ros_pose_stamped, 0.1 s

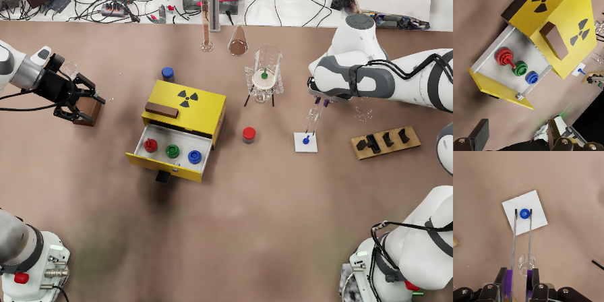R 482 -358 189, 2 0 -100, 33 94 0, 29. L 371 341 272, -14 -75 -64, 54 -60 59, 65. Camera -198 -30 1184, 44 -1 -90, 2 -100 2
right_pose: {position: {x: 0.4816, y: -0.3578, z: 0.1894}, orientation: {x: 0.167, y: 0.986, z: 0.000, w: 0.010}}
right_gripper: {position: 0.0287}
left_pose: {position: {x: 0.3712, y: 0.3413, z: 0.2716}, orientation: {x: 0.876, y: 0.232, z: -0.180, w: 0.382}}
left_gripper: {position: 0.0647}

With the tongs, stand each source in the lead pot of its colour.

right_pose: {position: {x: 0.4811, y: -0.3572, z: 0.1914}, orientation: {x: 0.168, y: 0.986, z: 0.000, w: 0.010}}
right_gripper: {position: 0.0283}
left_gripper: {position: 0.0645}
